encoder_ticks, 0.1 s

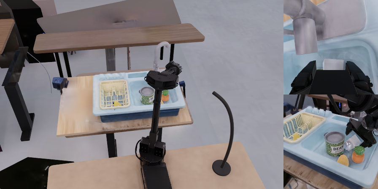R joints -28 11 14 38 60 -33, 349 -91 48, 35 39 -85, -16 -87 -47, 51. Camera -665 147 927, 74 -12 -67, -15 -99 0
1731,2179,2210,2486,2727,1672,51

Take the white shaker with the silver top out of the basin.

1738,2188,2213,2487,2721,1670,52
